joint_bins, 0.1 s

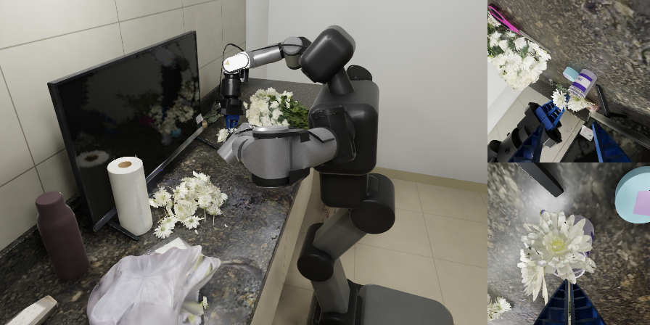R joints 61 -166 -55 -63 21 -71 133, 448 -134 90, -10 41 -91, -54 -79 -30, 1. L joints 102 125 102 -135 -46 -14 97, 340 47 135, 28 -82 -50, 59 56 -59, 44. Camera -63 1102 720, 30 -81 -50, -94 -34 0

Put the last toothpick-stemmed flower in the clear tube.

130 126 128 131 128 128 127 0 128 128 128 128 128 128 128 114
